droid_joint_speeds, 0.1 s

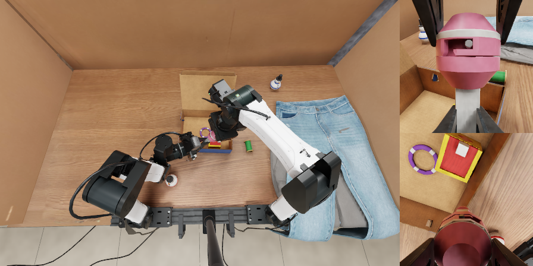R joints 32 103 94 -74 -13 102, 286 -33 186, -3 25 -97, -95 -32 -6, 40. L joints -22 102 20 68 45 15, 278 2 131, 35 -92 -17, -94 -34 -8, 16. Camera 43 25 826, 36 0 -93, -3 -100 -1

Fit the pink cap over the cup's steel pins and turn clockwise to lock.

[0.01, -0.03, -0.03, 0.02, 0.01, 0.01, 0.68, -0.02, 0.01, 0.00, 0.02, -0.02, 0.00, 1.00]
